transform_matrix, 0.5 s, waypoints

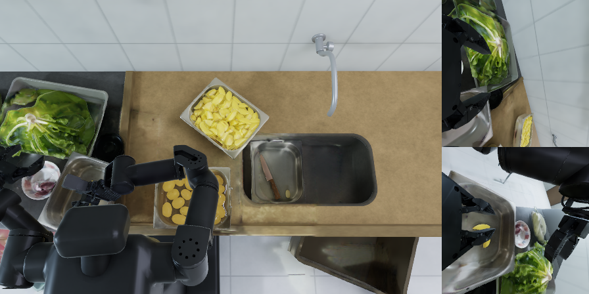R 203 280 342, -5 73 -68, 97 -14 -22, 41. L 385 435 419, 76 -32 -57, -41 -91 -4, 103. Camera 89 -307 1548, 26 0 -96, 0 -100 0
right matrix: 0.257 0.965 -0.046 0.203 0.669 -0.143 0.729 0.280 0.697 -0.219 -0.683 0.342; gripper: 0.041
left matrix: 0.506 -0.409 0.759 0.385 -0.261 -0.912 -0.317 0.435 0.822 -0.037 -0.568 0.419; gripper: 0.103

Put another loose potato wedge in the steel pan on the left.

right matrix: 0.245 0.969 -0.039 0.207 0.669 -0.140 0.730 0.270 0.702 -0.205 -0.682 0.400; gripper: 0.086
